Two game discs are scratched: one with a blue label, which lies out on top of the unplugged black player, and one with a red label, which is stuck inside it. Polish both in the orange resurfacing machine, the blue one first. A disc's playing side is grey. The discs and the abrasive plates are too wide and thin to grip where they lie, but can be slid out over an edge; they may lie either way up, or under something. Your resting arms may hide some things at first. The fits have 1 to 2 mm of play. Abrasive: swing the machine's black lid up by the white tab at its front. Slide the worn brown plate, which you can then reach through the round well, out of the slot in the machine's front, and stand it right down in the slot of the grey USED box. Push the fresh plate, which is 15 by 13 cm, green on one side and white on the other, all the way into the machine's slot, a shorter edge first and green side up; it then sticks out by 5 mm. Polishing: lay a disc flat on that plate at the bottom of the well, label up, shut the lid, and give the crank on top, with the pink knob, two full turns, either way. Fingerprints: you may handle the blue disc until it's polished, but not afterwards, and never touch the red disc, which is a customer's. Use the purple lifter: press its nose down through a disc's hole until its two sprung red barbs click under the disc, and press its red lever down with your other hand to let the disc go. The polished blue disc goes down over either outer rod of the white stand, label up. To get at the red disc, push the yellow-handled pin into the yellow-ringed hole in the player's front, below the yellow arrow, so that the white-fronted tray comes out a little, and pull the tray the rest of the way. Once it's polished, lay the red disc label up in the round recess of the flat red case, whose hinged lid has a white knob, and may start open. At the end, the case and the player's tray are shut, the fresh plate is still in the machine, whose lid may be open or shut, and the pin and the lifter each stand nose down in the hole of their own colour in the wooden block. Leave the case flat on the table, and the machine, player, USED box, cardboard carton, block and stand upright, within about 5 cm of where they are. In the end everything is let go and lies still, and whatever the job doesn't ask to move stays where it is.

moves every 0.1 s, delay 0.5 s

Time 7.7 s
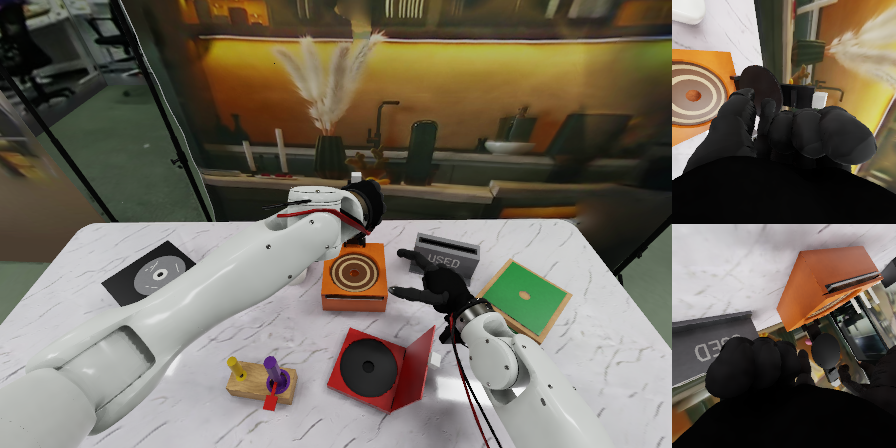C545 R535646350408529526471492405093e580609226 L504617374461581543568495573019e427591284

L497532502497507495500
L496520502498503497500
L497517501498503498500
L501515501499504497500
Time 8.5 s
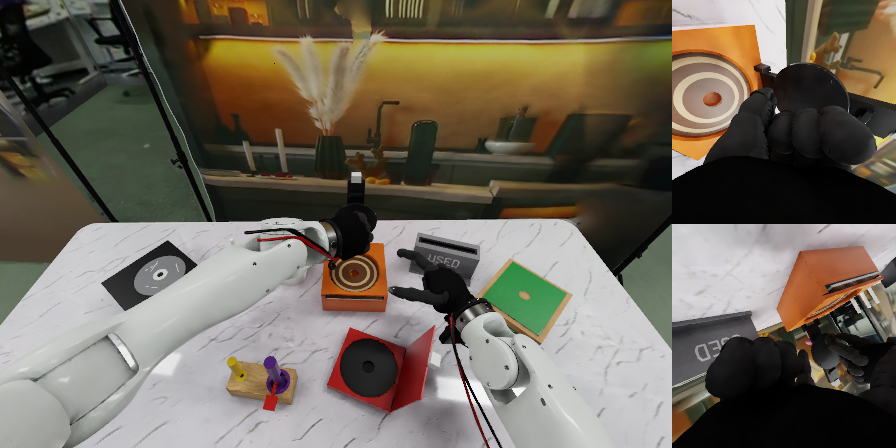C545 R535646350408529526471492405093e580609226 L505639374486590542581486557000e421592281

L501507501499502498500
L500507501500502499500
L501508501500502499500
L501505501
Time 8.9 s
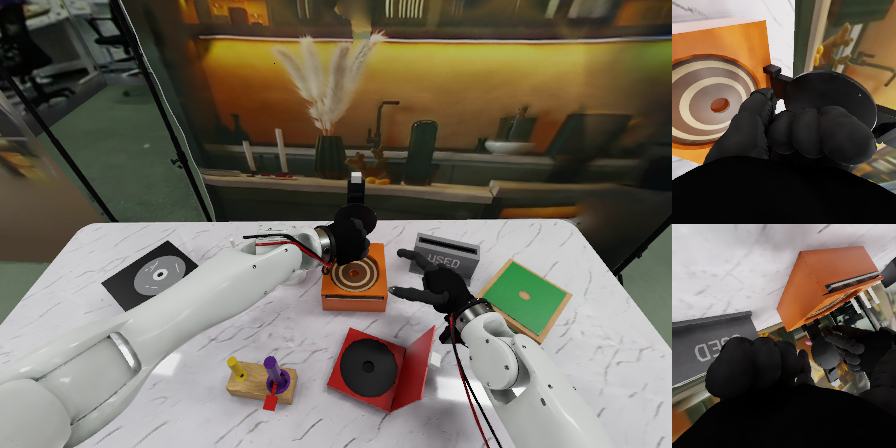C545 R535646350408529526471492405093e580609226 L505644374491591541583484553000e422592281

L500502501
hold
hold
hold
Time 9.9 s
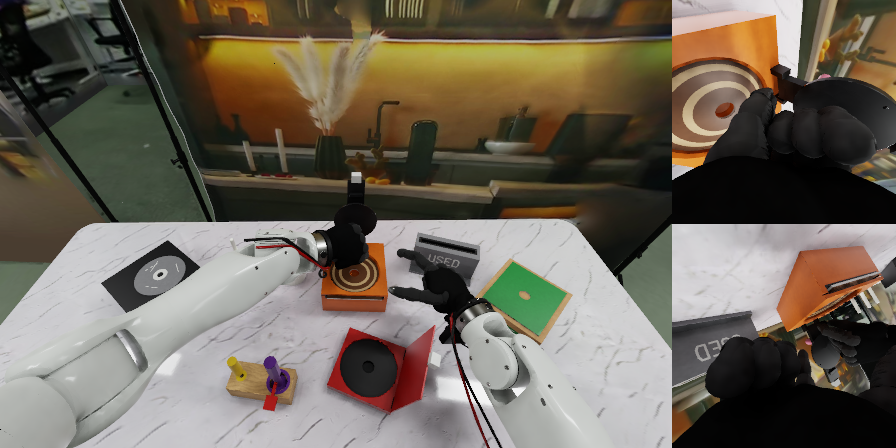C545 R535646350408529526471492405093e580609226 L506648375495591541584482551000e424592282

L500506500
L500506500
L500505499
L499505498
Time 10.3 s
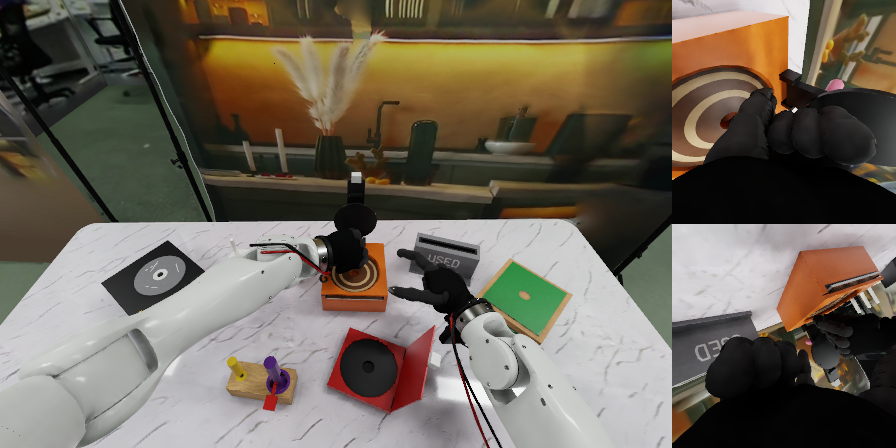C545 R535646350408529526471492405093e580609226 L505654376495591541584482551000e426592282

L498505488
L498504478
L498505472
L498505471
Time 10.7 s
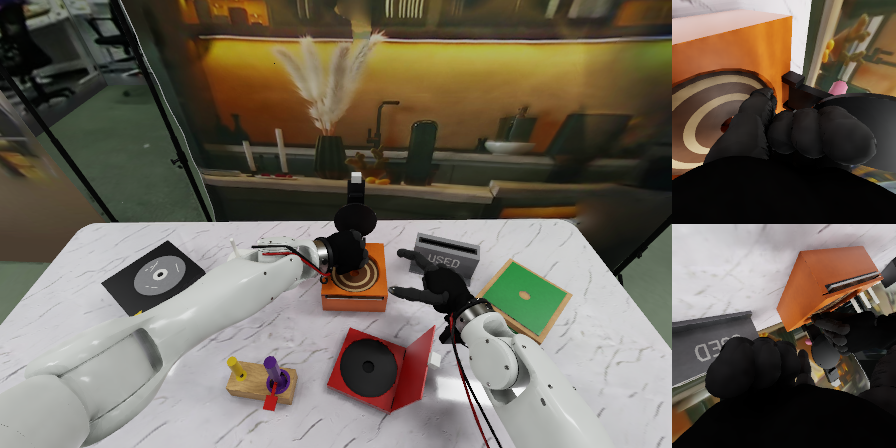C545 R535646350408529526471492405093e580609226 L506655376496591541584481551000e426593282

L498505471
L498505471
L497504471
L497505471
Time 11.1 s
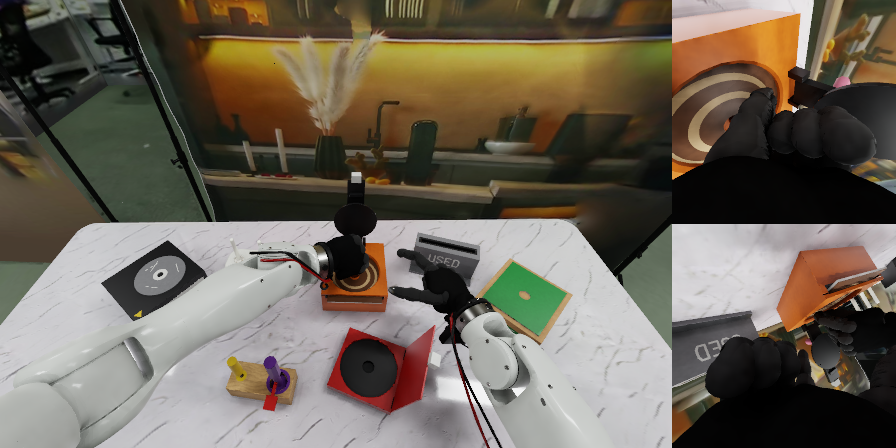C545 R535646350408529526471492405093e580609226 L506655370495591542584481551000e423595279

L498505481
L499505491
L499494496
L499483496
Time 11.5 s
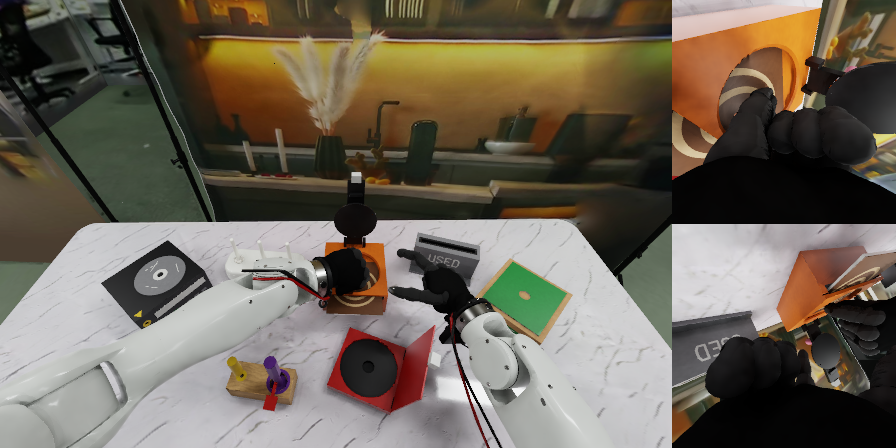C545 R535646350408529526471492405093e580609226 L505655360495591542584481551000e417597274

L499475499
L499472501
L499483501
L499493501
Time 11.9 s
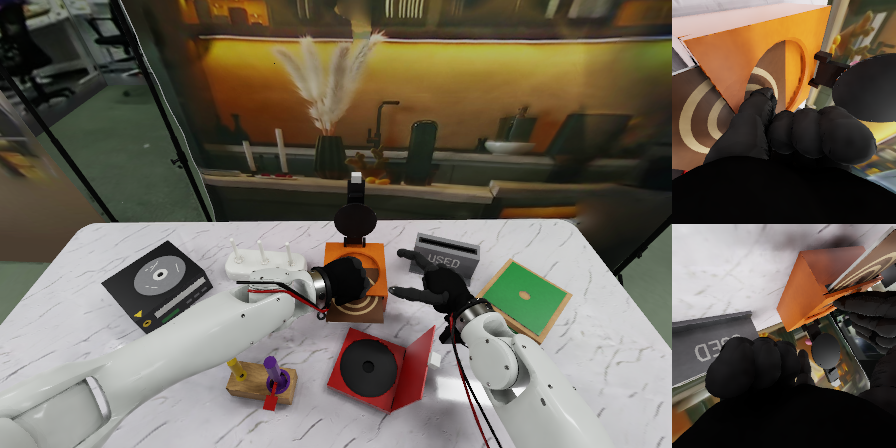C545 R535646350408529526471492405093e580609226 L505654356495591541584482551000e413598271

hold
hold
hold
hold
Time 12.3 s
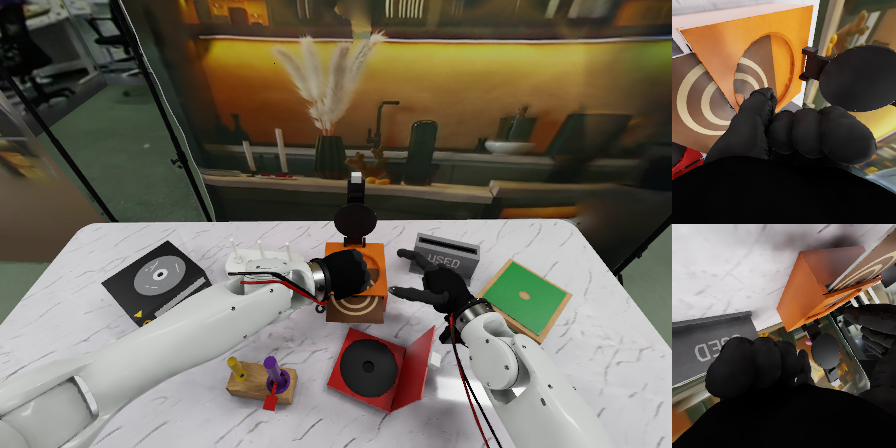C545 R535646350408529526471492405093e580609226 L505645355495591541584482550000e411597271

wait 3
R500485500500500500483 L482485500
R500470500500500500483 L464470499
R501461500501500500478 L455462501
R501462500501500500485 L456462500
R500462500501500500479 L456463500
R500462500501500500484 L456463500
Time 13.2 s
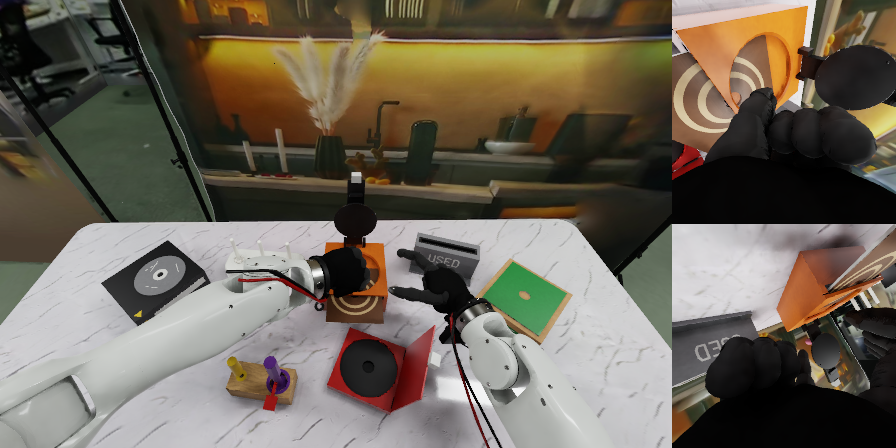C545 R535644350408529526471491405083e581609226 L503644354495592540585483550000e407595270

R500467500501500500478 L460471500
R500472500500500499484 L464481499
R500474500500500499495 L467487498
R500482501 L466492498
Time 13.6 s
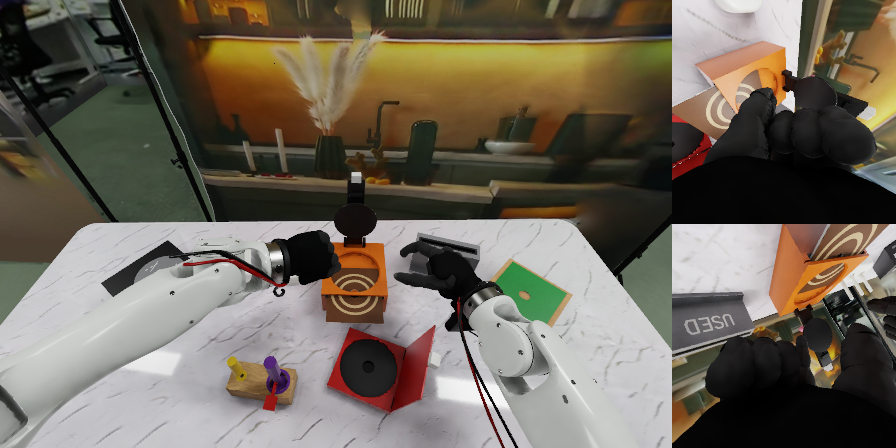C545 R535629351408529526471492405050e583608225 L484629354495592540584483551000e395588266

R501493501 L465496498
L467499498
L476500499
L482497499
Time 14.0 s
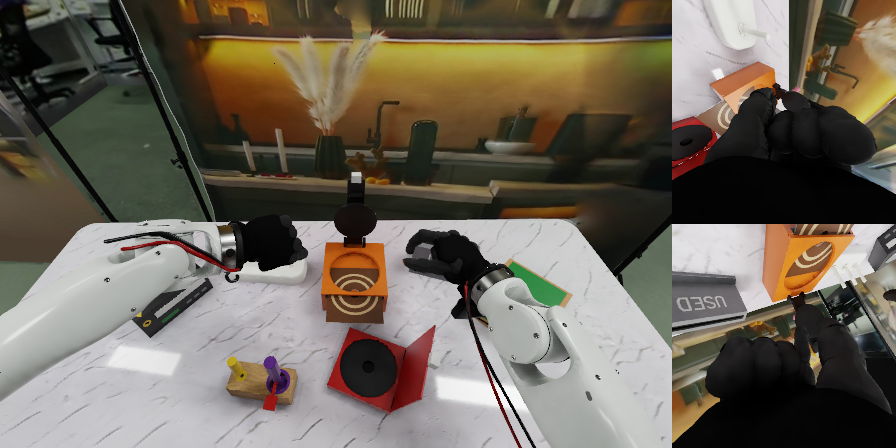C545 R535618350408530526470491405026e585607225 L469620353495591541584482551000e384581260

L485494498
L487493498
L490494498
L492495498
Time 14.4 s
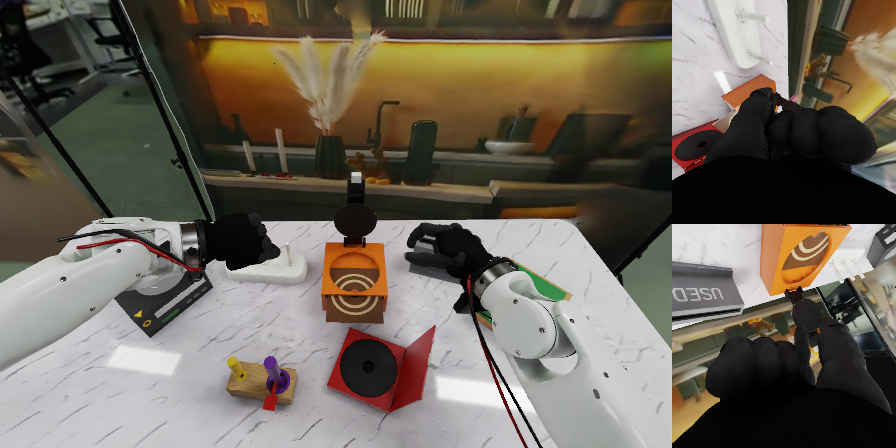C545 R535616350408530526470492405026e586606226 L457618352495591541585482550000e379575255

L493496498
L494497498
L495497498
L495497498
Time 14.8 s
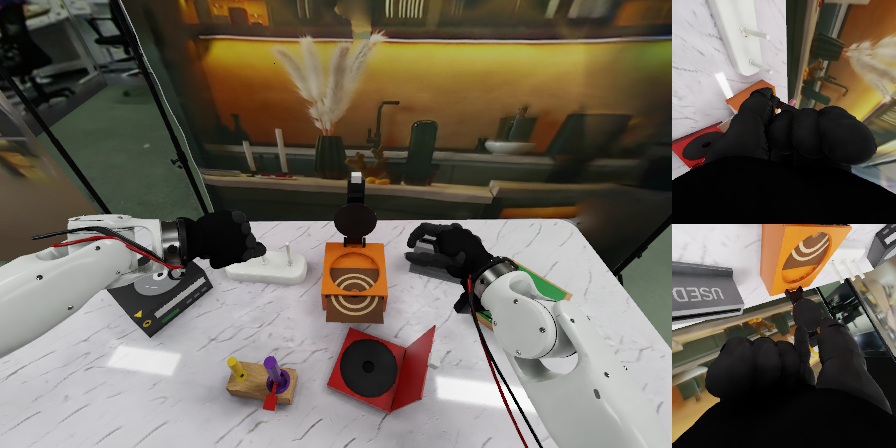C545 R535616350408530526470492405026e586606226 L452616352495591541584482551000e376572252

L496498499
L498499499
hold
hold
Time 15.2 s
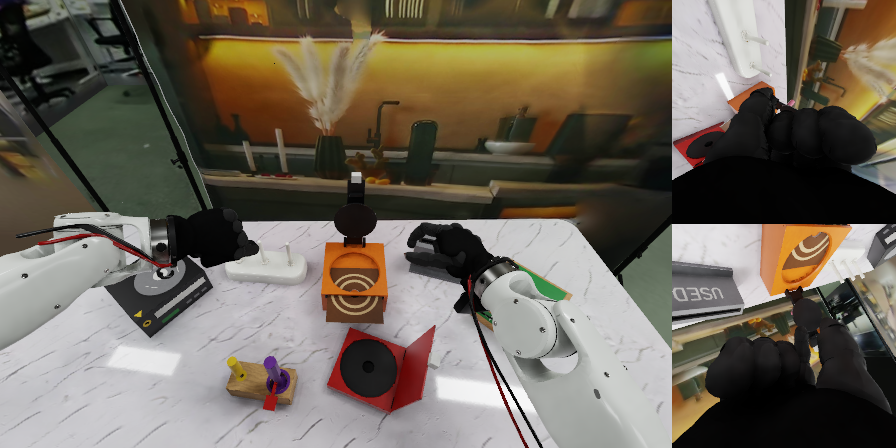C545 R535616350408530526470492405026e586606226 L449614351494591541584482551000e375570251

hold
R498499499500499501500e500500500
R493495498501499504500e500500499
R486489498503499508500e499500499
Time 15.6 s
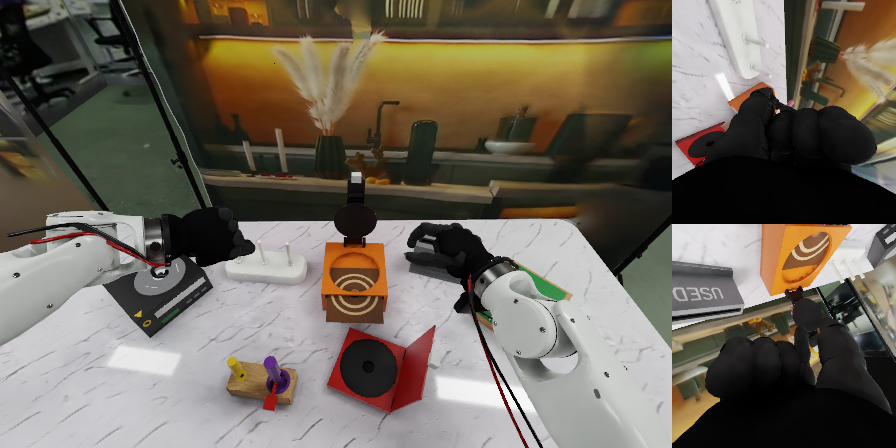C545 R535616350408530526470492405026e586606226 L448614351494591541584482551000e374569250

R478484495503499512500e499500498
R473481493503498516500e499500497
R472477491503499519500e498501496
R473475490503500522500e498501495
R475474489502501525500e498501495
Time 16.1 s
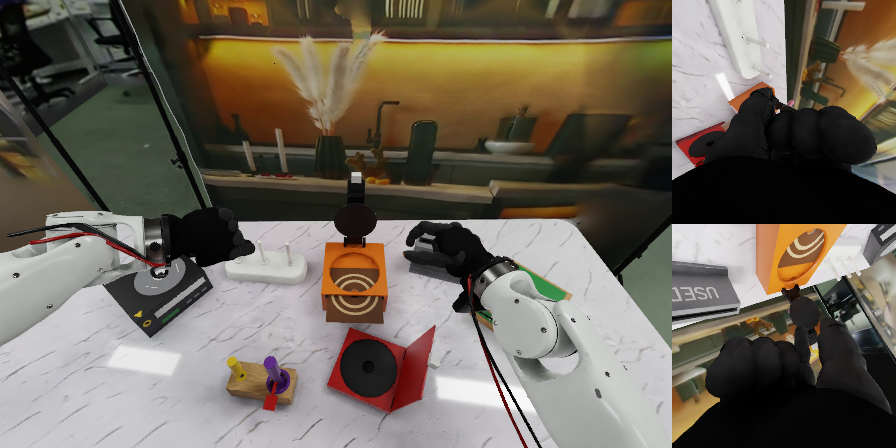C545 R533613350406523526472492404026e586606226 L448614351495591541584482551000e374569250

R478476489499502527500e498501495
R483479489497504528500e497501495
R489484490494506529500e497501494
R493492490490507529500e497501494
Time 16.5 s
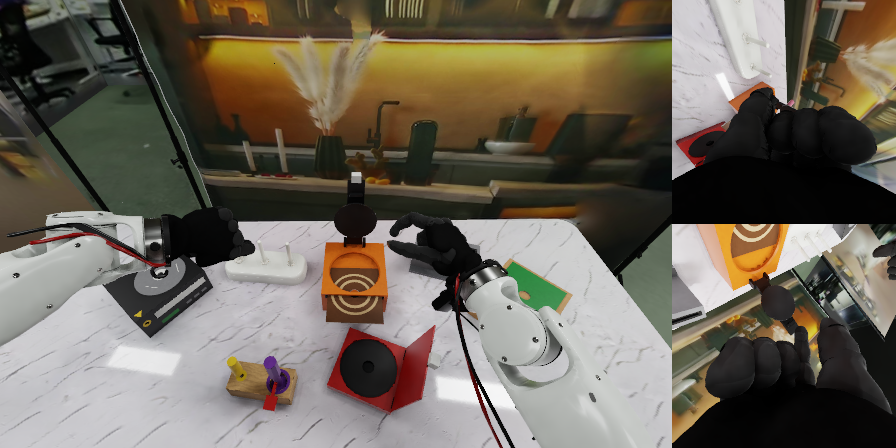C545 R523602348404494526474490404026e585606225 L448614351495591541584482551000e374569250

R496501491487508529500e497501494
R498512491484509527500e497501494
R498522489481509525500e497501494
R496531486478509523500e497500494
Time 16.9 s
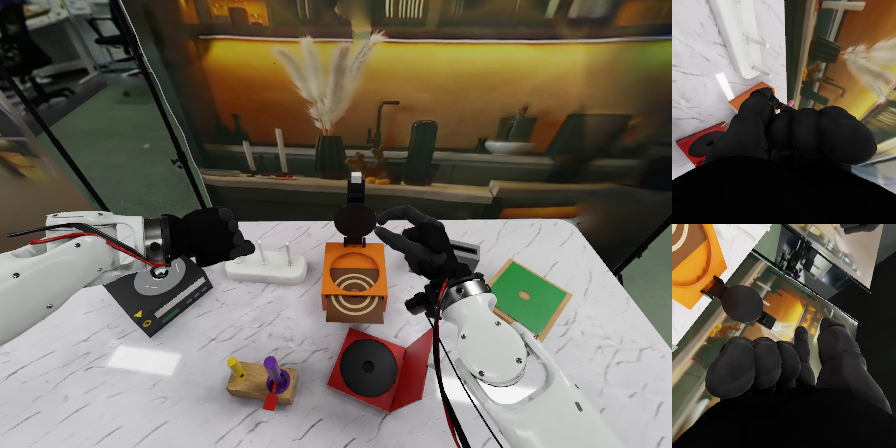C545 R517592345417457534475475406026e585607223 L448614351495591541584482551000e374569250

R494540482476509520500e497500494
R491545478474508517500e497500494
R487548473473506515500e497500494
R484547468474504512500e497500494
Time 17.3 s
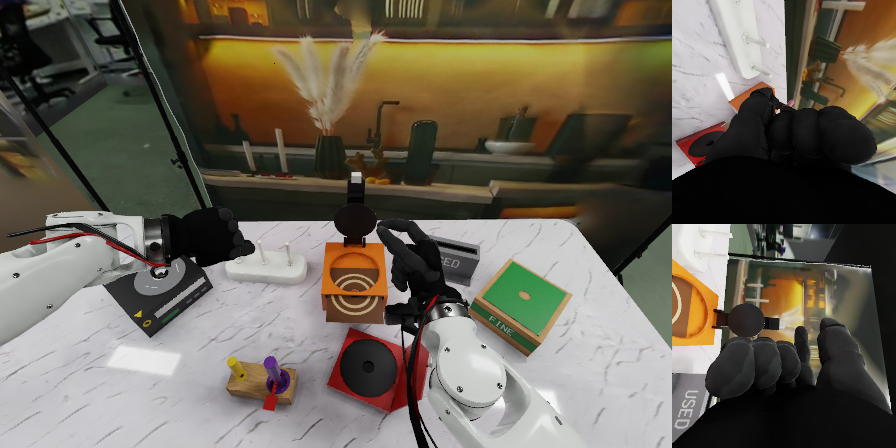C545 R518595342446438557478445419026e584607221 L448614351495591541584482551000e374569250

R483545464475503510500e498500494
R483541461476502508500e498500495
R483536462478501505500e498500495
R485530465481500503500e498500496
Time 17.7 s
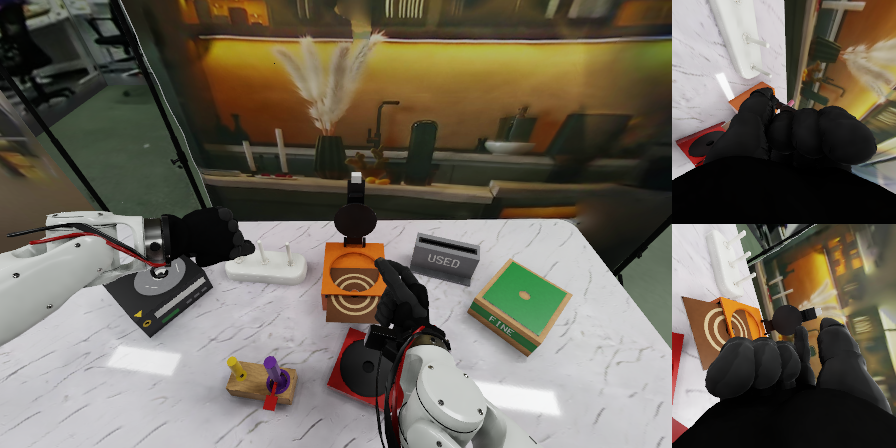C545 R516614334470454584488415449026e583607219 L448614351495591541584482551000e374569250

R487522469485500503500e498500497
R490515476489499502500e499500497
R493509485493499501500e499500498
R497504493e499500499
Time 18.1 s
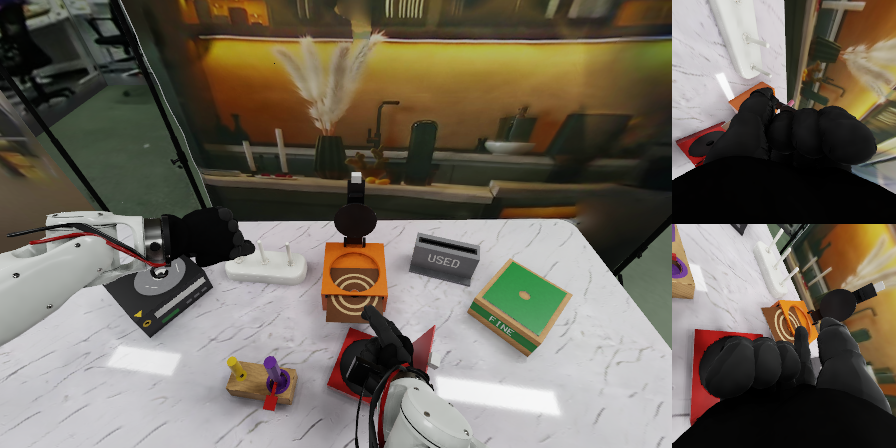C545 R511632320477484596497402482026e582607217 L448614351495591541584482551000e374569250

R498501497
hold
hold
hold
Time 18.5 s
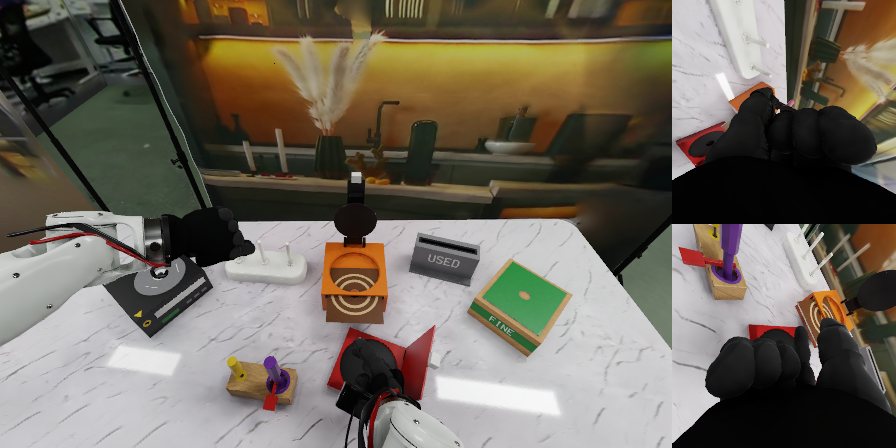C545 R507639310477499597499400499026e582607217 L448614351495591541584482551000e374569250

hold
R497510510
R495520522
R497520525
R499518523
R499516521
R499514519e489506507
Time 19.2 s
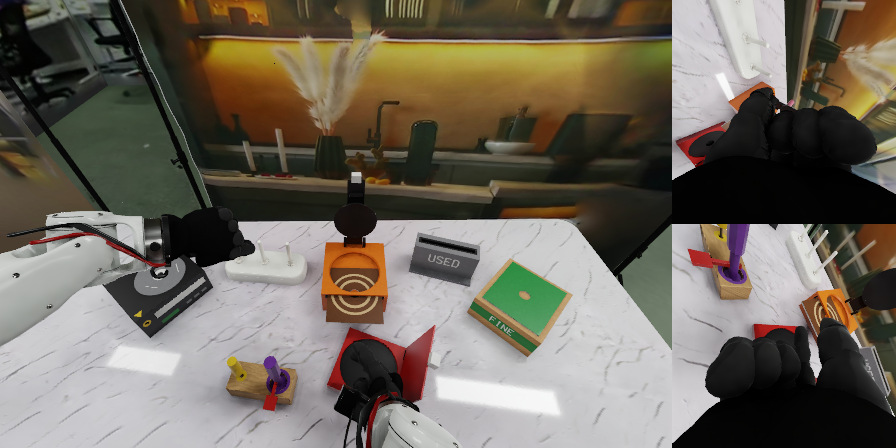C545 R506640310477500597500400500026e581608218 L448614351495591541584482551000e374569250

R500510515e490504504
R501509511
R502507510
R501506509
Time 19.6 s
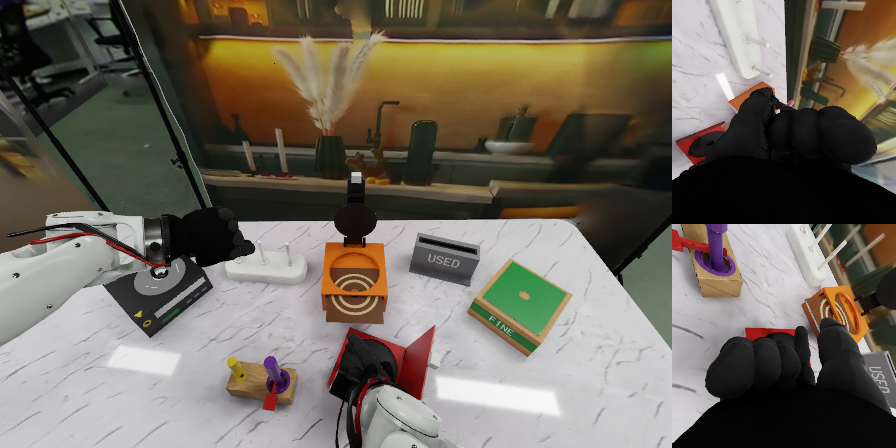C545 R504648319477500597500400501026e577610222 L448614351495591541584482551000e374569250

R501505509
R501505508
R502504508
R501504507
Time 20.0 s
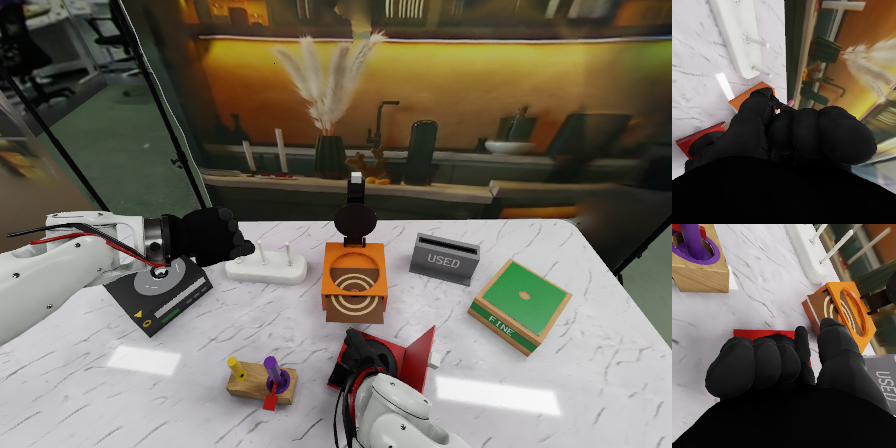C545 R504652323477500597500400500026e574612224 L448614351495591541584482551000e374569250

R501503506
R501501504
R501500503
R501500502
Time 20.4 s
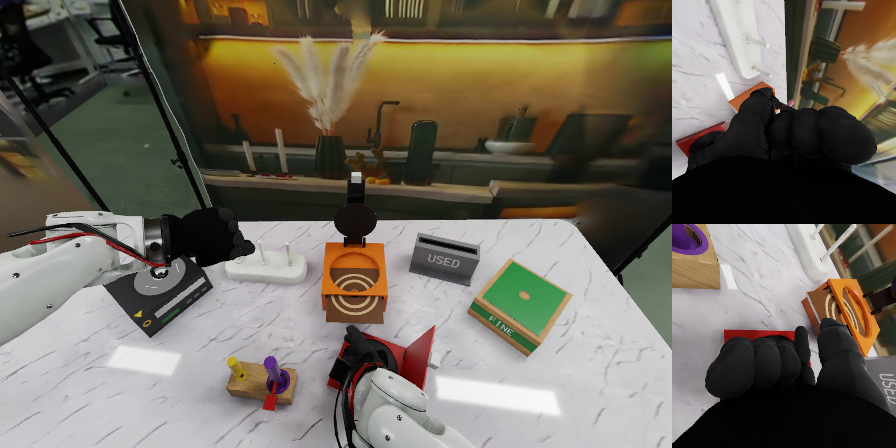C545 R504654326477500597500400500026e573612226 L448614351495591541584482551000e374569250

hold
hold
hold
hold
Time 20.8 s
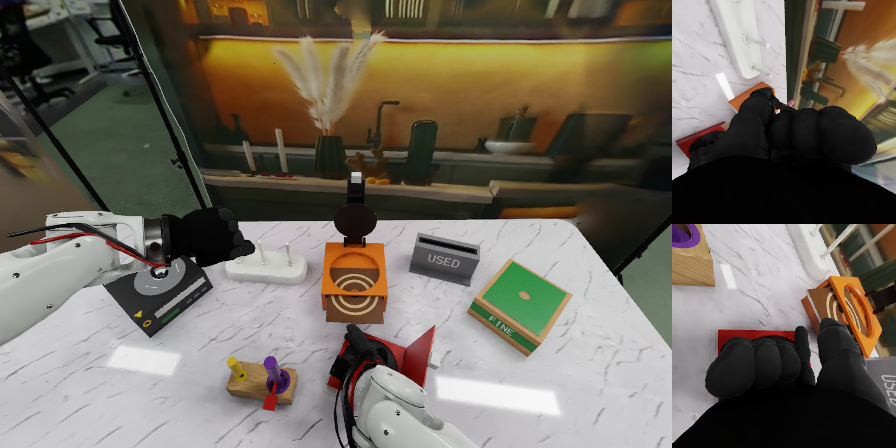C545 R504655327477500597500400500026e573612227 L448614351495591541584482551000e374569250

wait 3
R500500507
R500500513501501500500
R501499516
R500500514
R501499512
R500499507
R500499506
R500500506
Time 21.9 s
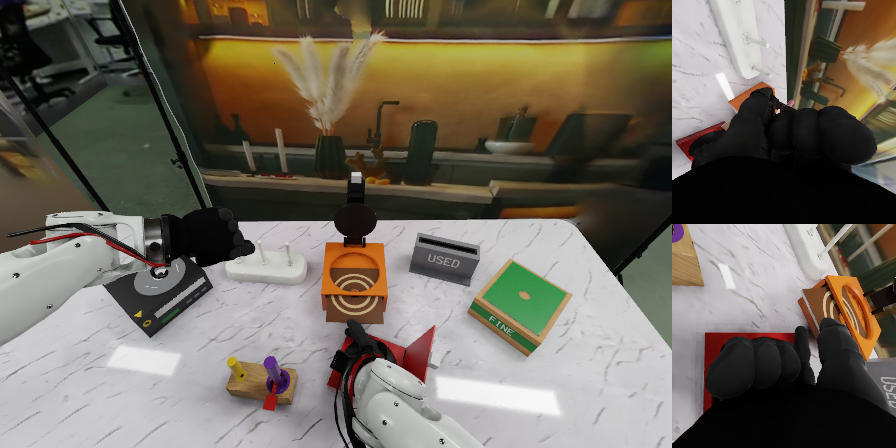C545 R504655331478500597500400499026e572613229 L448614351495591541584482551000e374569250

R500499508
R500500508
R500500507
R500500504500500500488
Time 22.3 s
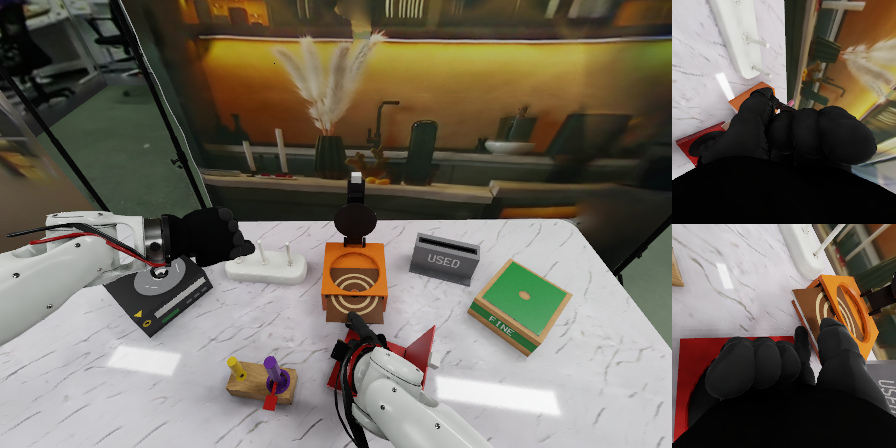C545 R504655335478499597500400499026e571613231 L448614351495591541584482551000e374569250

R500499501500500500488
hold
hold
hold
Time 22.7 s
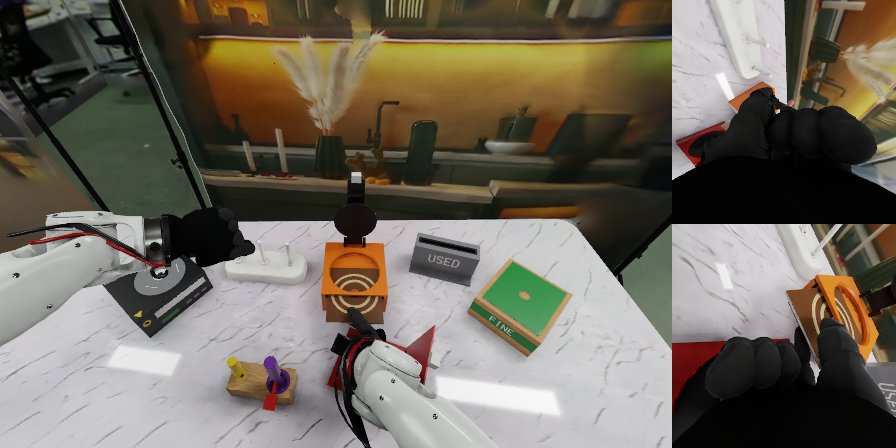C545 R505655338478499598500400499026e570614233 L448614351495591541584482551000e374569250

hold
R500500500500500500487
R500500500500500500487
hold
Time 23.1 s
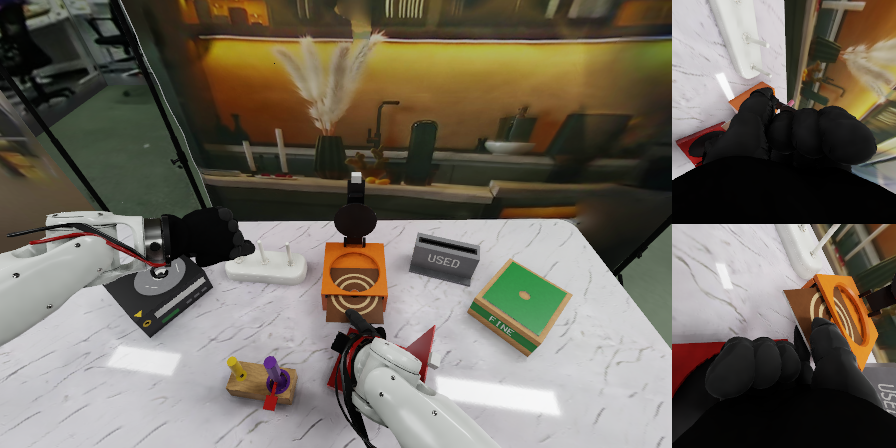C545 R505655338478499597500400499014e570614234 L448614351495591541584482551000e374569250

hold
hold
hold
hold
hold
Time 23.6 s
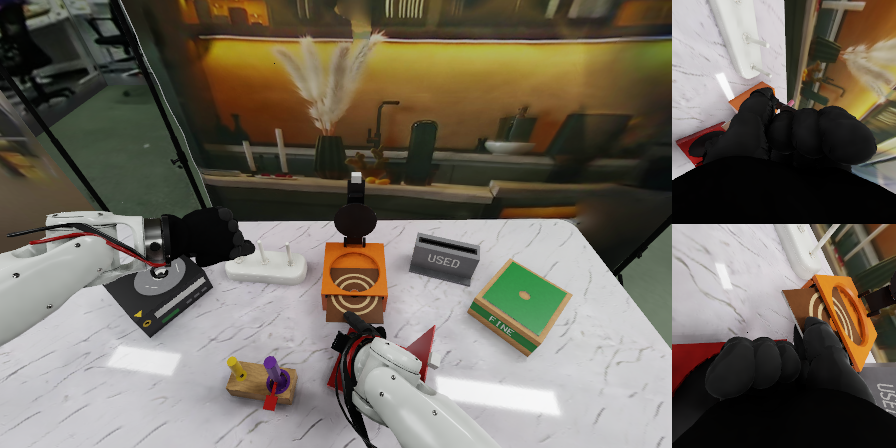C545 R505655338478499598500400499002e570614233 L448614351495591541584482551000e374569250

hold
R499500491
R499500482
R499501476
R499501476
R499501477
R499500477
R499500478
R499500481
R499500485
